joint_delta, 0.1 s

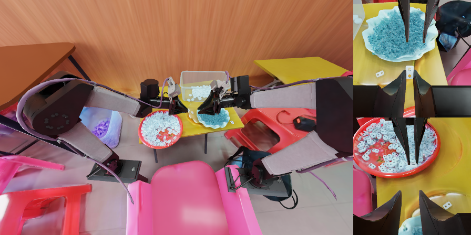R joints 15 91 44 5 -74 -42, 276 -77 123, -4 98 -19, 100 4 0, 22. L joints -31 95 40 38 51 13, 277 -7 119, 11 -98 -19, -99 -12 1, 9. Camera -90 -5 549, 59 8 -81, 8 -100 -4

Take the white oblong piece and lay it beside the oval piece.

R515495503503496517499 L487515502515513497491
